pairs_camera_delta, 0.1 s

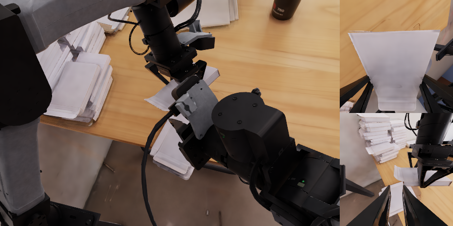R 18 10 444, -56 -32 76, 71 -66 25, 26. L 28 -57 529, 36 70 62, 57 36 -74, 87. Camera 558, -10 -46 -88

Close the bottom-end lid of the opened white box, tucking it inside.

R: position x=-11 y=+0 z=+7 rotation rx=+0.2 ry=+0.8 rz=+1.2 grip=+1 | L: position x=+0 y=+0 z=+0 grip=-3
